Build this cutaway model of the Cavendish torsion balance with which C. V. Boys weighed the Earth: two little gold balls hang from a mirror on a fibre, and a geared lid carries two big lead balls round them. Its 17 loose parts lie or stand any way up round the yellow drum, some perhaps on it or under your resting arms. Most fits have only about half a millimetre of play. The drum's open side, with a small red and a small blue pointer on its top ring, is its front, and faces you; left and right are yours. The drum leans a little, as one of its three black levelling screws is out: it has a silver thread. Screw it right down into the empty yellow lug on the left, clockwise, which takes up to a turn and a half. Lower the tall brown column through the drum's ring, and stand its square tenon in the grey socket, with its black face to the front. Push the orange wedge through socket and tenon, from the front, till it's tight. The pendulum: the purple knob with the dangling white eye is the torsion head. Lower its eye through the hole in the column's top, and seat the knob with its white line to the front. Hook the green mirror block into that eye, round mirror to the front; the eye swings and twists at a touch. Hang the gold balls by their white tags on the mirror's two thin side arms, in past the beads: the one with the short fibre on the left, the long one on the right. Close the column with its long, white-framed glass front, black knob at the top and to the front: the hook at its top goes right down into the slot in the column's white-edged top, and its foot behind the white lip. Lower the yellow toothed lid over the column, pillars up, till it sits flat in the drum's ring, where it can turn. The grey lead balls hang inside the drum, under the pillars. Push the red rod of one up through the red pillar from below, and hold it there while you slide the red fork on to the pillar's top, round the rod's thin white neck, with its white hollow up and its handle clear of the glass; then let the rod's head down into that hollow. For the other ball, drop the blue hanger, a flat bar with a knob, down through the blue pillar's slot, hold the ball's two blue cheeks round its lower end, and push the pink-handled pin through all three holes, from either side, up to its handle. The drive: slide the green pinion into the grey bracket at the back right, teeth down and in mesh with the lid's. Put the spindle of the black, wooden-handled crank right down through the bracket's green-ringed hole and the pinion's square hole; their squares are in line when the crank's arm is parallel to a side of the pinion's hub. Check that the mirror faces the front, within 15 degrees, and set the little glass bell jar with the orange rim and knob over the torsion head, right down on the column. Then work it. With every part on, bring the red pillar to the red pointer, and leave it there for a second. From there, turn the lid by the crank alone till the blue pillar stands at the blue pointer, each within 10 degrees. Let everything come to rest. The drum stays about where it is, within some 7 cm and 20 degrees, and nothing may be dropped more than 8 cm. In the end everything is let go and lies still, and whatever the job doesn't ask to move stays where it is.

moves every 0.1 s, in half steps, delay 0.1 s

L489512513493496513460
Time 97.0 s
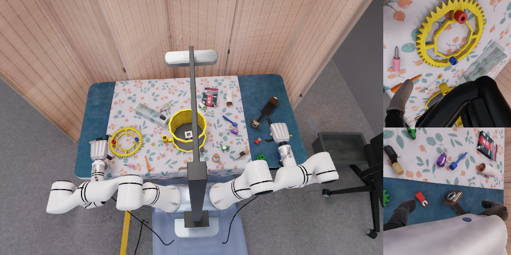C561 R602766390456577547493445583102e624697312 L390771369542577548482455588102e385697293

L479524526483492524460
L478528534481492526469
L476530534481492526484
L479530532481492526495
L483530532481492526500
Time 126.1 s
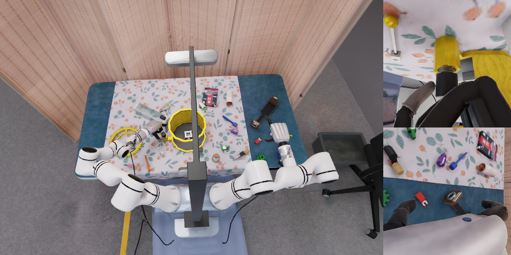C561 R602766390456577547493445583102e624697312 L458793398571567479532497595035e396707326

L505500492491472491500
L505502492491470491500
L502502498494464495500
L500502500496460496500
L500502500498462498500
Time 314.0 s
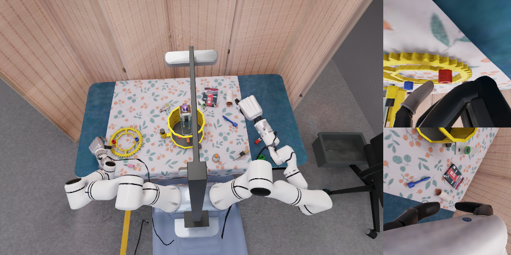C561 R562728404465579550454439565023e615721286 L374799387547564561421499562039e389714298

R563522511488514517500
R563524509488514517500e493504485
R563524509488514519500e493506487
R569528509491516511500
R564528505490516515500
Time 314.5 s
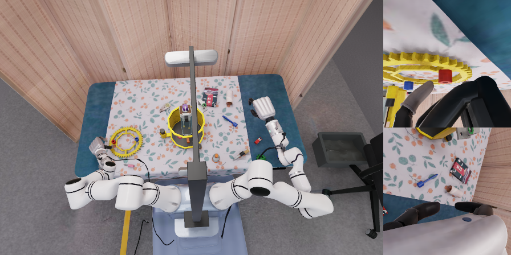C561 R579735407458578546473441576023e615720283 L374799387547564561421499562039e389714298

R562530502488516517500
R558528502488514517500
R536518502493508511500
R528516499495506508500
R526516497493506509500
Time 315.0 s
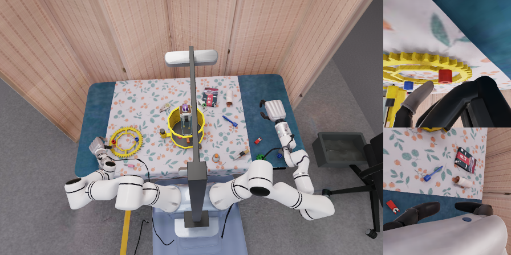C561 R592740407454576545488444582023e615719281 L374799387547564561421499562039e389714298

R528520497493508509500
R522516498495506508500
R516514498495504508500
R512510499495502506500
R510510499498502504500
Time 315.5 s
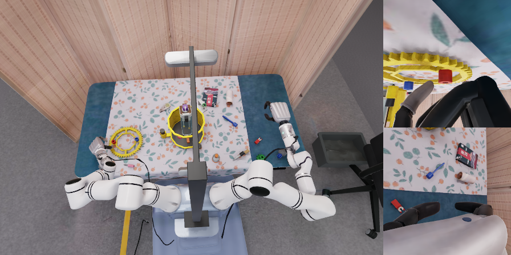C561 R598744407452576544495448585023e615718281 L374799387547564561421499562039e389714298

R510508499498502504500
R508508499497502506500
R510510499497504506500
R504508498
R500504498
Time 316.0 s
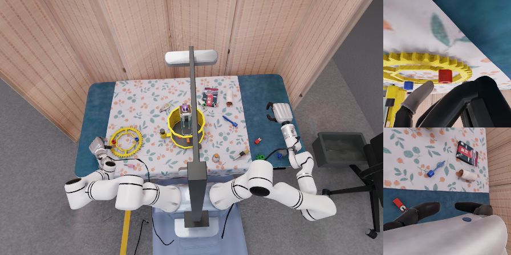C561 R600745407451575544498449586023e616717281 L374799387547564561421499562039e389714298

hold
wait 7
L507510509
L512518515
L514518518
L509514513
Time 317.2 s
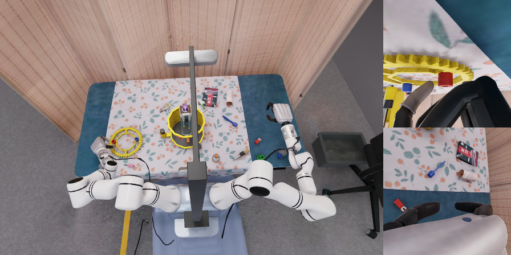C561 R600746406450575544499449586023e615718281 L376801389547564561421500562039e390716299

L507512509
L506508505
L504506504
L503508506
L505510509
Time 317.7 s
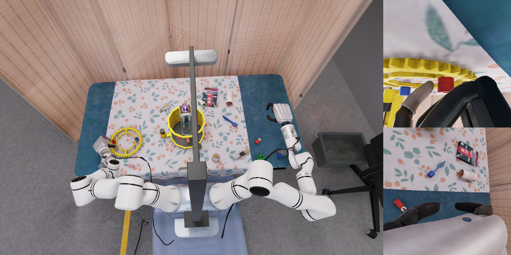C561 R600746406450575544499449586023e615718281 L377803391547564561421500562039e391718301

L503508508
L502504504
hold
hold
hold
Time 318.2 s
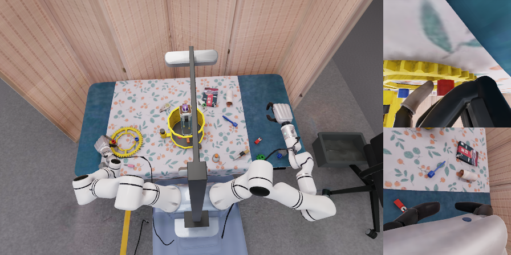C561 R600746406450575544499449586023e615718281 L378804392547564561421500562039e392720303

L500502500500500500461
L500502500500500500461
L498500500500500500483
L500500500500500500483
L500500500500500500483
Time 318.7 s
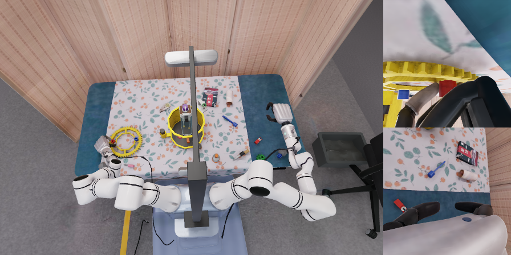C561 R600746406450575544499449586023e615718281 L378804392547564561421500561022e391718303

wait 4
L500476500500500500505
L500454500
L509430513500510502500
L522422524496518500500
L544420537494528497500
L560422542494534497500
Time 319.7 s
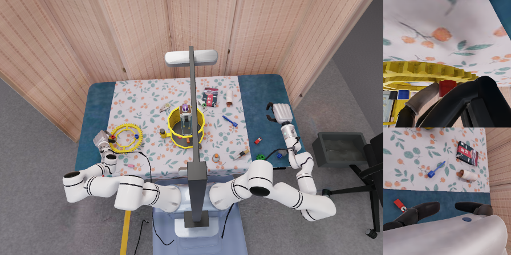C561 R600746406450575544499449586023e615718281 L384789395555566552430503571022e387704304

L566422541494536495500
L568420541494536495500
L571420537494536495500
L573420534494536495500
L573422530494536495500
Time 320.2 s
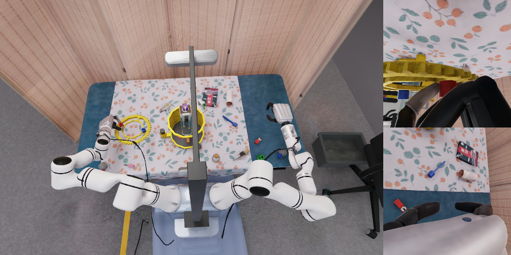C561 R600746406450575544499449586023e615718281 L402769405570566527456510589022e388683311

L575422530496536496500
L578422526496534496500
L578424524496534496500
L580424522499534494500
L580426520499532494500
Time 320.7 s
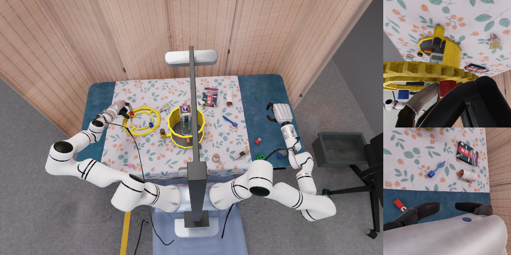C561 R600746406450575544499449586023e615718281 L421750412578563502486514598022e394667318

L585428517498532496500
L585428517500532496500
L551458509500520496500
L516488502
hold
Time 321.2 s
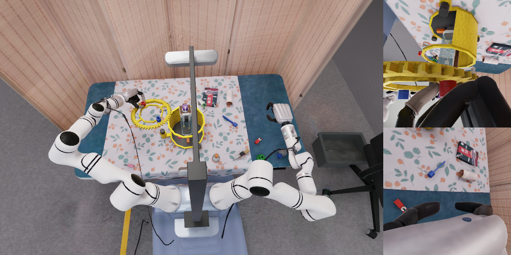C561 R600746406450575544499449586023e615718281 L436737415579560487506514599022e400660323

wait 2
L538474502500512498500
L576446508502524496500
L595434512504530496500
L593440512504530496500
L586456507506526497500
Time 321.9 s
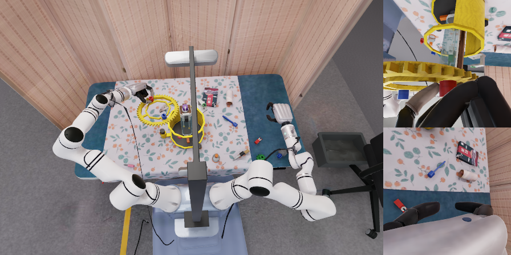C561 R600746406450575544499449586023e615718281 L452726417576559473525512596022e404659327

L576468506506522497500
L568472507506520499500
L542482504504512498500
L546486505504512498500
L557488510506516499500
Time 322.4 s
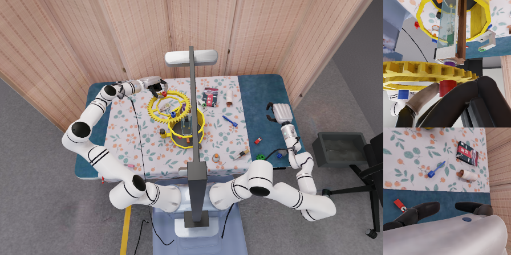C561 R600746406450575544499449586023e615718281 L467720419573559465538507592022e409660333

L575484510508522499500
L571496511508520501500
L563504513508518501500
L553508510508514501500
L543506509506510501500
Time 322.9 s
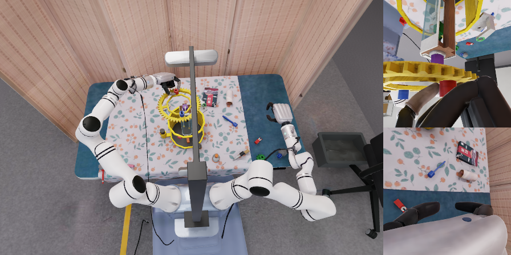C561 R600746406450575544499449586024e615718281 L483720422566562458553501585022e414665341

L529502509506506501500
L515506508
L509512507502502498500
L508514505
L506514505502500500500
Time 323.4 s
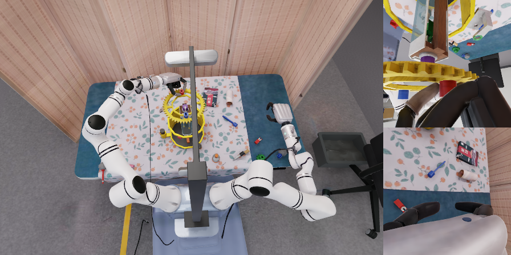C561 R600746406450575544499449586024e615718281 L488723423564563457556499583022e416668344

L506512505
L506510505
L504510504502500500500
L504506504
L501500506
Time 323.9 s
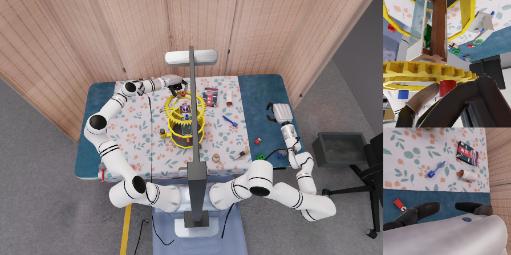C561 R600746406450575544499449586024e615718281 L489727423563564456557499582022e416670345

L499498508
L499496506
L500496504
L500496504
L500496504
L500496504
L500496504
L500496504
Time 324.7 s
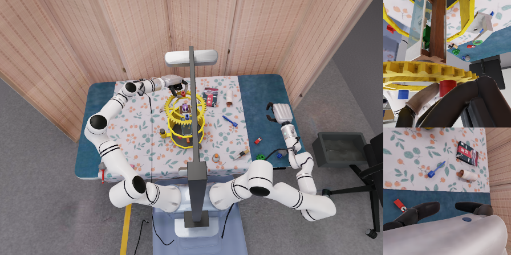C561 R600746406450575544499449586024e615718281 L489727423563564457557499582022e416671345

L498498502
hold
L500528504
L502558504
L500566502500500498500
L500562502
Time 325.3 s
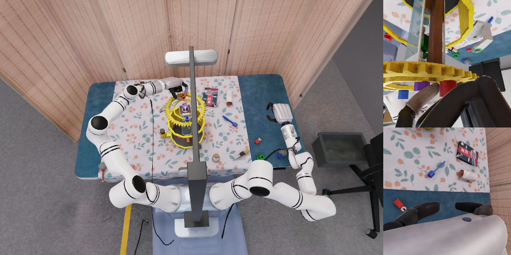C561 R600746406450575544499449586024e615718281 L489735424563565458557498582022e415677346

L502566502
L502560502
L500554504
L500548504
L500544502
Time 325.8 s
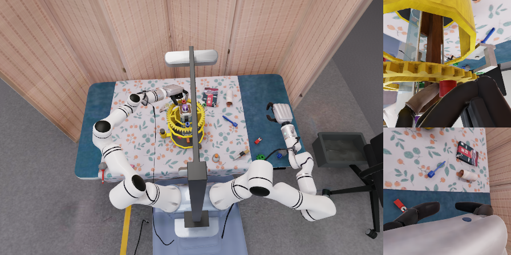C561 R600746406450575544499449586024e615718281 L489750425564565458557497582022e414688348

L502530502
L502524502
L502520502
L500520502
L500516500
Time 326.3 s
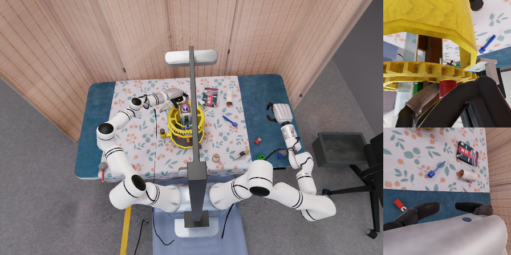C561 R600746406450575544499449586024e615718281 L488757426564565459556497583022e415694348

L502516496
L504514496
L502516498
L502512498
L502506496
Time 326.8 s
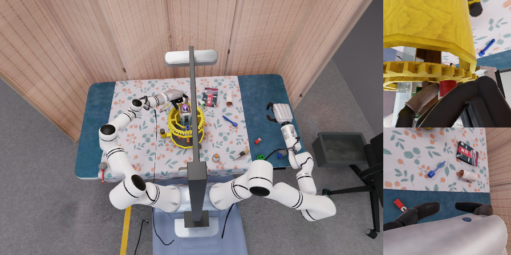C561 R600746406450575544499449586024e615718281 L488760426564565459556497583022e416697349

L504500496
L502500496
L502500496
L504500496
L504500496
L502500496
L502500496
L504500496
L504500496
L502500496
L502500496
L504500496
L503508494
L503514494
L502514496
L502512498
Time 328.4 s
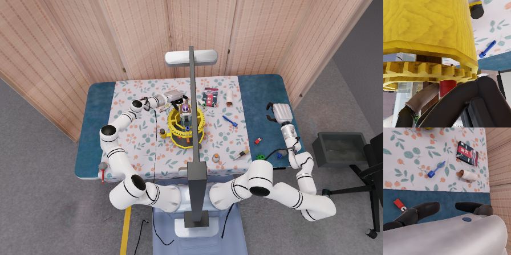C561 R600746406450575544499449586024e615718281 L488762426564565458556497583022e416699349

L502512496
L503512494
L502512496
L502508496
L500506496
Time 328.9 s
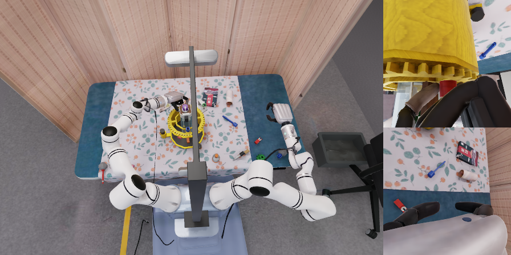C561 R600746406450575544499449586024e615718281 L489764426564564458557497582022e417701349

L500506496
L500506498
L500504498
L500504498
L500504498
L500504498
L500504498
L500504498
L500504498
L500504498
L500504498
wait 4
L500500500500500498519
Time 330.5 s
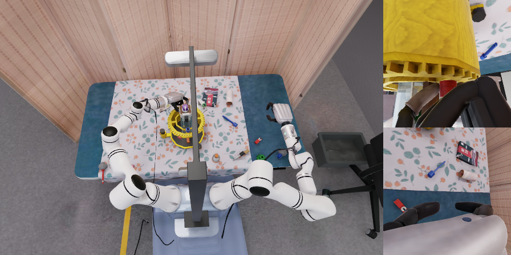C561 R600746406450575544499449586024e615718281 L489765426564564458557497582022e417701349

L500500500500500498519
L500500500498500500508
hold
hold
hold
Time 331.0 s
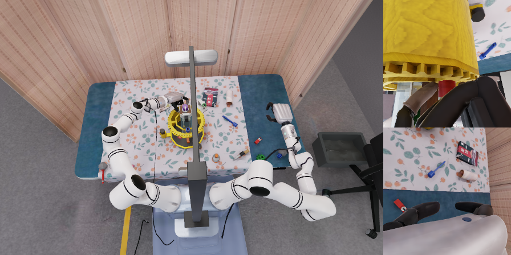C561 R600746406450575544499449586024e616717281 L489765426565564458556497583029e417701349

hold
hold
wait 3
R504524482492494501515 L489488505
R508548465484490502515 L479478512
R514562457482490500509 L476470522
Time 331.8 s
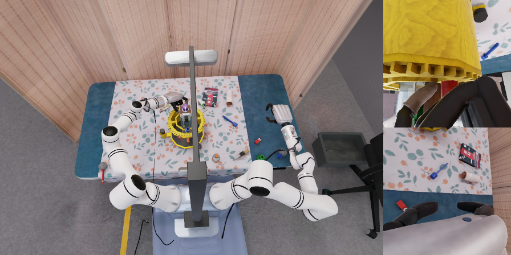C561 R601750403448576538497454589034e617714281 L486764426564564457557499582029e417700349

R511560457484488500500 L468470521504496502500
R509558457482488500500 L458472520503492506500
R510558459482488500500 L448476521503488510500
R508558459484488502500 L437482522507484515500
R509560457482488502500 L432484519508482517500
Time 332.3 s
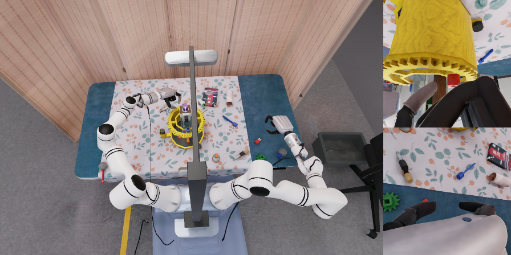C561 R603765392443579520488467594035e621705284 L475759430561569462552501585029e414693347

R509558457482488500500 L425486520508482517500
R511556457484488500500e504498517 L426486518508482517500
R509558457484488502500e504506519 L426486512510482517500
R508558459484488500500 L426486512510482517500
R506556458482488500500 L425486510510480515500
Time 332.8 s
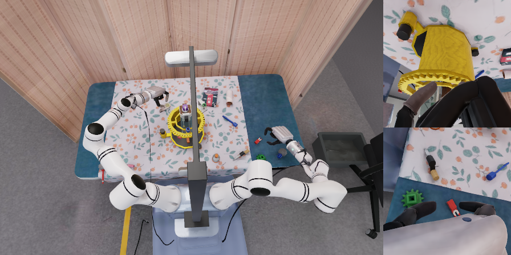C561 R605780381440580502479482596035e622704289 L457757431553580474539504592029e407683342

R508558459482490502500 L427484508512482515500
R508558459484488502500 L427486506513482513500
R507558456484488502500 L425484502515482514500
R507558456482488502500 L426486498515484514500
R507558456482488502500 L426486498517484514500
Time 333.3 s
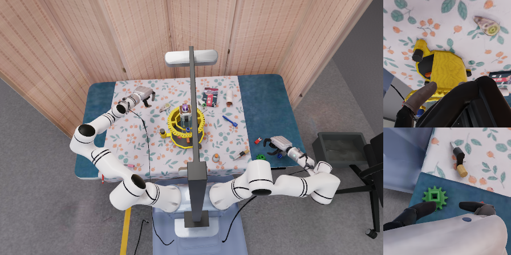C561 R607795370439578483470497595035e622708297 L438756430545589489526499597029e403675336

R502534476490492501500 L426486494517482512500
R499510494 L429486489517482512500
L429484489517484512500
L429484483519486510500
L432482477521486508500
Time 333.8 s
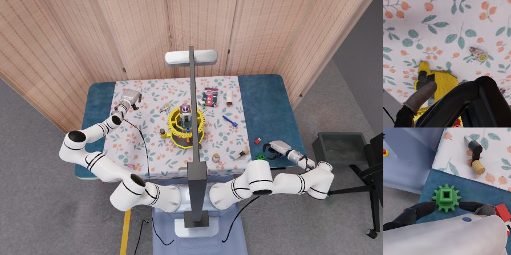C561 R608799367440577478466501594035e622711301 L421754426535593506514488598029e396674327

L432484475521486508500
L437484469521486506500
L444484462522486504500e475514451
L448486456522488502500e477516451
L451486453522490500500
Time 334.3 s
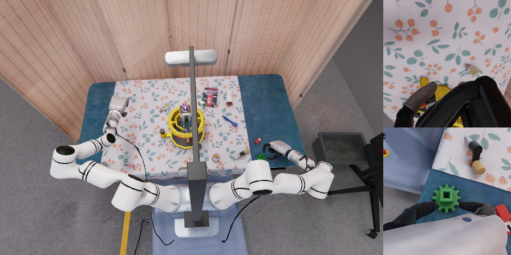C561 R608799367440577478466501594035e622711301 L406752415529592526505472596030e389679314

L455488445521490496500
L462484444521492494500
L462480444519492492500
L466480442517492488500
L469478447517494490500
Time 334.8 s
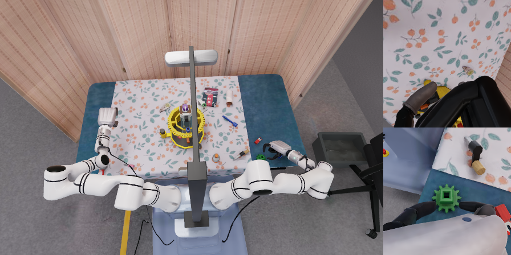C561 R608799367440577478466501594036e622711301 L396751399533585540495459591030e385683298

L479482468513496495500
L482482476511496495500
L482480476511494491500
L480482476509494493500
L486484480507496493500
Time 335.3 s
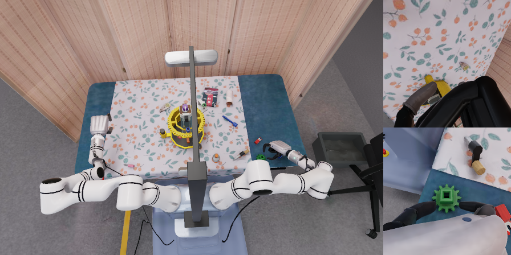C561 R608799367440577478466501594036e622711301 L392749391538580547489453588030e385684289

L488484485507498495500
L487484489506498497500
L487484493506496499500
L489484493506496499500
L491484491506498497500
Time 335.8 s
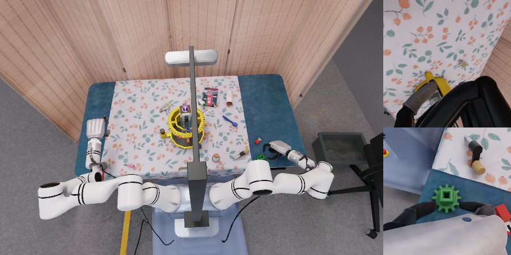C561 R608799367440577478466501594036e622711301 L390748387540577550486451586030e385684286

L491486491506498497500
L490488497
L496488502
L498488504
L498488504
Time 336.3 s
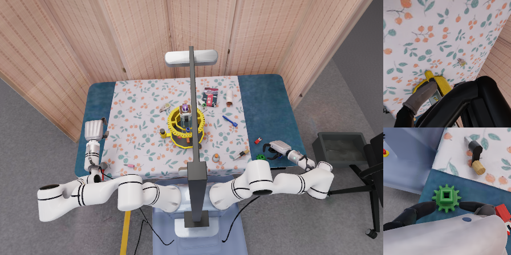C561 R608799367440577478466501594036e622711301 L389747385541576551485451586030e385683284

L498488504
L498488504
L498488504
L498492504
L498496502
L498498502
L498498502
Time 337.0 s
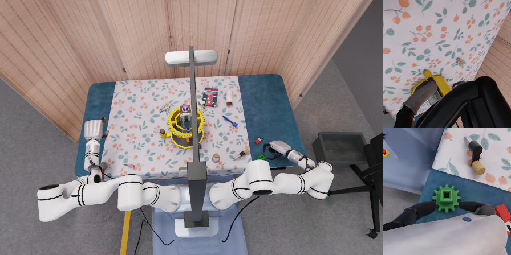C561 R608799367440577478466501594036e621712301 L389746386540575552484449585030e385683284

L498498502
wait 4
R492510497
R484518494502502500500
R483522492
R488516497
R492512499
R496506500
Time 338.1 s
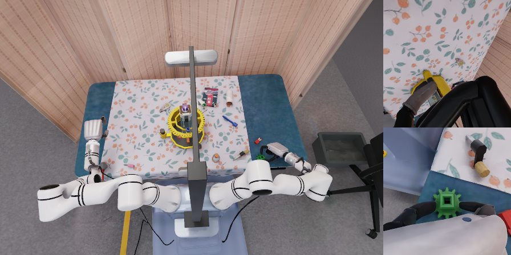C561 R604803366439577478467500594036e621714299 L389746386540575552484449585030e385684284

R496506500
R494510499
R490512499
R492510497
R496504500
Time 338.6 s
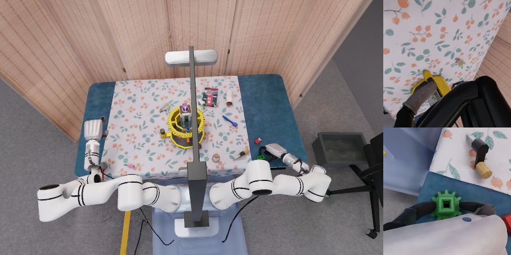C561 R603805366439576479467500594036e620715299 L389746386540575552484449585030e385684284

hold
hold
hold
hold
R502500500500500500461
R502500500500500500461
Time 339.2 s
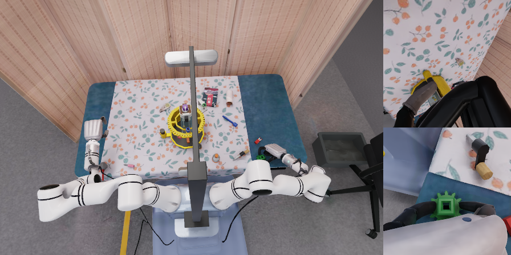C561 R603805366439577479467500594024e620715299 L389746386540575552484449585030e385684284

R500500500500500500482
R498500500500500500482
R500500500500500500482
hold
hold
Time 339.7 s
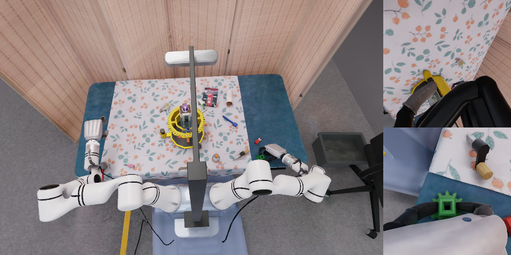C561 R603805365439577479467500594024e620714298 L389746386540575552484449585030e385684284

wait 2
R500476500500500500506
R500452500
R480438522500504500500
R459436542500506500500
R449446549502506500500
R455460546500506500500
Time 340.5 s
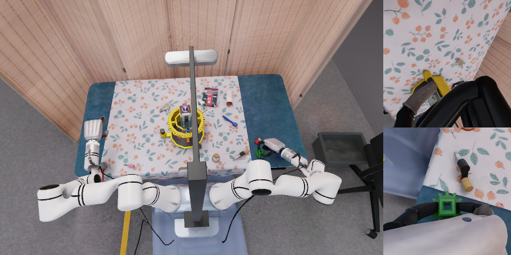C561 R596792372439577481470500595024e623704296 L389746386540575552484449585030e385684284

R453466543500506502500
R469476531
R467478531500504500500
R460474540500508500500
R447464549502506502500
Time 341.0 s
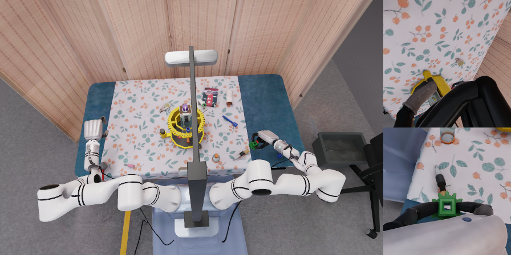C561 R586786382438577484475500597024e624700297 L389746386540575552484449585030e385684284

R466478533
R466480533500504500500
R458476540500508500500
R445466547502506502500
R462478532
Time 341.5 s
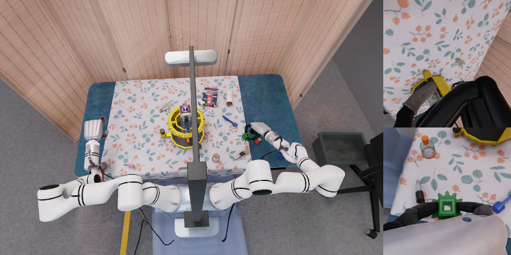C561 R576779392437577487480500598024e624700302 L389746386540575552484449585030e385684284

R464482532500504500500
R458478540498508500500
R443470546500506502500
R462480532
R462482532500504502500
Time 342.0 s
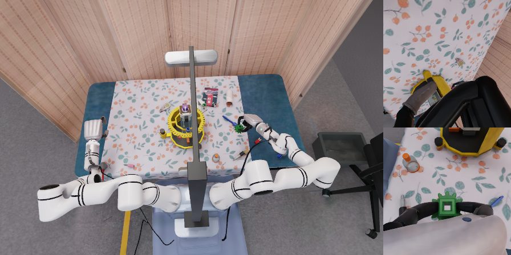C561 R566774401437577490484500599024e623702311 L389746386540575552484449585030e385684284

R455480542500508502500
R443474546502506502500
R461484530e489496545
R463484530500504500500e487490551
R460486538500504496500
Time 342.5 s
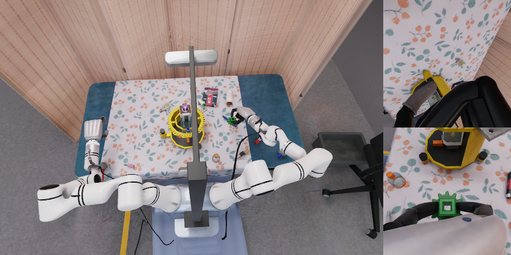C561 R557770411436577494491500600024e620704322 L389746386540575552484449585030e385684284

R443480544500504500500
R460486532
R464486532500506502500
R459486542498508502500
R445482549500506502500
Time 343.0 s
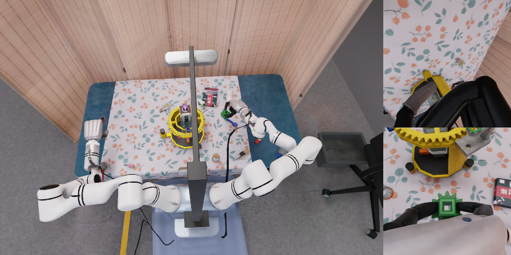C561 R546766421436576497495500600024e613704335 L389746386540575552484449585030e385684284

R462488532
R465490531500506500500
R462490538500508500500
R456488536
R467492527500504502500e468488533
